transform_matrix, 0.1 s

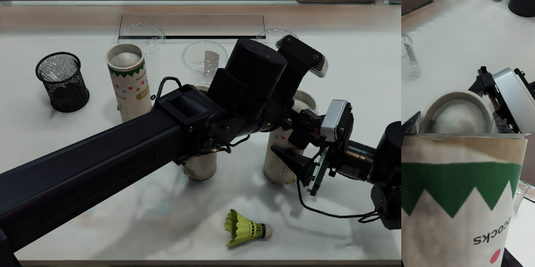R 423 -129 116, 45 89 -4, 89 -45 3, 64. L 417 -130 209, 58 -62 -54, -73 -69 1, 66. Camera -4 9 702, 59 1 -81, 1 -100 -1
right matrix: -0.009 0.894 0.449 0.423 0.047 -0.448 0.893 -0.129 0.999 0.029 -0.039 0.116; gripper: 0.064
left matrix: 0.373 -0.728 0.575 0.417 -0.387 -0.686 -0.617 -0.130 0.843 0.007 -0.537 0.209; gripper: 0.066

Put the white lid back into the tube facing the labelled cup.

right matrix: -0.008 0.895 0.447 0.423 0.047 -0.446 0.894 -0.128 0.999 0.028 -0.039 0.116; gripper: 0.023
left matrix: 0.361 -0.722 0.591 0.420 -0.368 -0.692 -0.621 -0.131 0.857 0.006 -0.515 0.217; gripper: 0.025
